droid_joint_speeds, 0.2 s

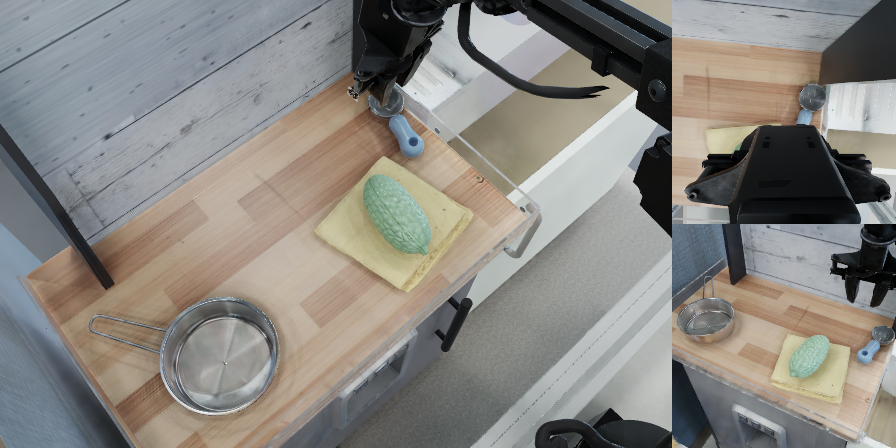R joints -18 11 9 7 57 -27, 344 -97 112, 16 0 -99, 8 -100 1, 21. Camera 100 171 552, 35 -29 -89, -66 -75 -1

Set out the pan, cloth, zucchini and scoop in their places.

[-0.11, 0.61, -0.55, 0.07, -0.09, -0.14, 0.64]
